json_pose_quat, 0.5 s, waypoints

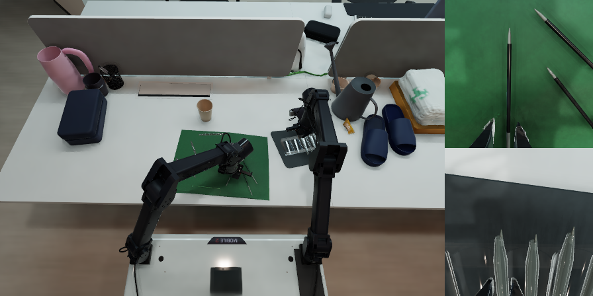R 476 -339 44, -6 -1 -100, 23 -97 0, 16. L 309 -22 29, 18 -5 -98, -37 -93 -2, 17. Camera -102 11 958, 49 0 -87, 0 -100 0
{"right": {"position": [0.476, -0.339, 0.044], "rotation": [0.001, 0.993, 0.114, -0.029], "gripper": 0.016}, "left": {"position": [0.309, -0.022, 0.029], "rotation": [0.010, 0.977, -0.191, 0.093], "gripper": 0.017}}

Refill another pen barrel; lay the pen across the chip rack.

{"right": {"position": [0.461, -0.332, 0.082], "rotation": [0.001, 0.992, 0.120, -0.024], "gripper": 0.012}, "left": {"position": [0.312, -0.025, 0.011], "rotation": [0.013, 0.976, -0.194, 0.094], "gripper": 0.018}}
